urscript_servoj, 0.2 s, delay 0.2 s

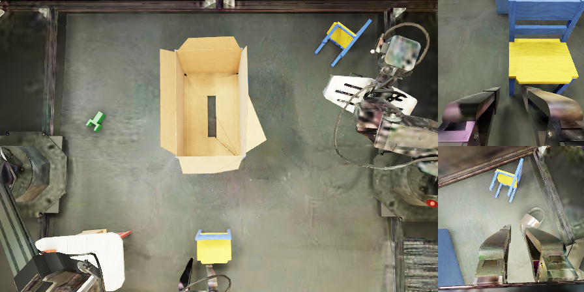R joints -17 -22 41 -39 72 103, 189 -274 179, 59 -13 -80, -27 -96 -5, 13. L joints -42 58 -39 40 110 -133, -201 44 36, 82 2 -57, 3 -100 0, 27. Camera -11 -10 848, 10 1 -99, 1 -100 -1
servoj([-0.2941, -0.3916, 0.7175, -0.6766, 1.2501, 1.7972]) # right
rq_move(193) # right
servoj([-0.7264, 1.0069, -0.6876, 0.6902, 1.9167, -2.3208]) # left
rq_move(124) # left

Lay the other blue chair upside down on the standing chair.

servoj([-0.4797, -0.2137, 0.6662, -0.6555, 1.1556, 1.8535]) # right
rq_move(142) # right
servoj([-0.7722, 0.8232, -0.5582, 0.6037, 1.9040, -2.2943]) # left
rq_move(121) # left
